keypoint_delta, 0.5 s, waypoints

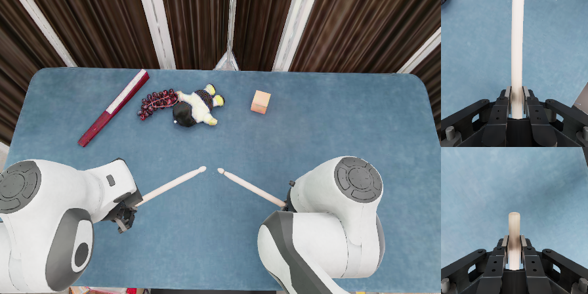R 180 718 132, -6 100 7, -49 3 -87, 14. L -202 685 125, 15 98 11, 49 2 -87, 14. Camera 880, 2 93 37, 100 -2 0

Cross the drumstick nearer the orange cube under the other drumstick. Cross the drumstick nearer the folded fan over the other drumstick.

R453511553492502484501500512 L588509554492500515501501487
